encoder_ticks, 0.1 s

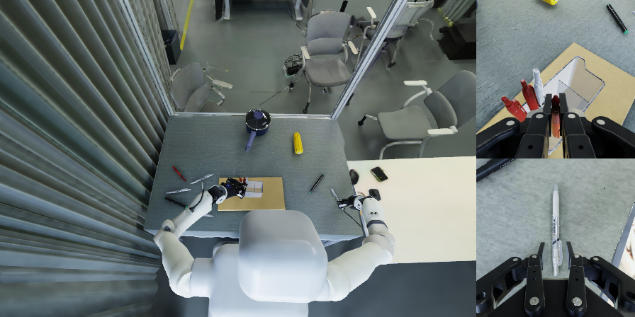R joints -33 -51 56 -44 30 -31 34, 389 -500 34, 32 11 -94, 33 -94 0, 33. L joints -28 26 -49 -96 -42 -2 -42, 432 42 151, 47 -63 -62, -77 -64 7, 9. Camera 2 47 1259, 47 3 -88, 3 -100 -2
1669,1471,2685,1552,2394,1696,2433,33,1728,2349,1490,953,1570,2022,1571,9

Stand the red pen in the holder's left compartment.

1667,1479,2689,1568,2399,1690,2424,34,1728,2349,1489,953,1570,2022,1571,23
